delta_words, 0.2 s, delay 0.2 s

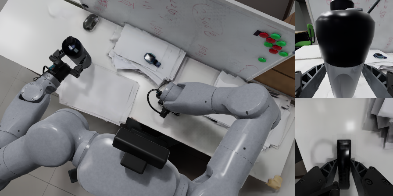R 101 1126 148, 0 100 0, 55 0 83, 27. L -292 978 357, 52 27 81, 84 1 -54, 74. Camera 1148, 0 99 16, 100 0 0

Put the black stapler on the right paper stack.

R right 1 up 5 close 8 L right 39 down 2 near 36 cw 5 close 13
